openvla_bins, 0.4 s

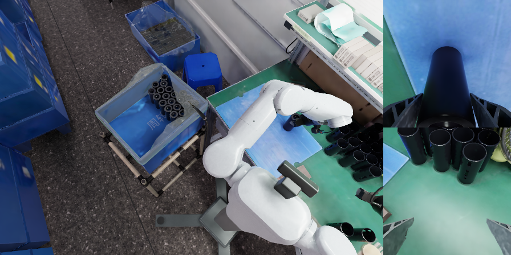R 699 267 838, 27 -8 96, 88 42 -21, 78. L 526 -39 1089, -17 7 98, -91 38 -18, 51. Camera 1055, 0 -44 -90

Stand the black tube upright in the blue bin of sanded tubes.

128 128 128 128 128 128 255 113 121 111 89 141 108 36
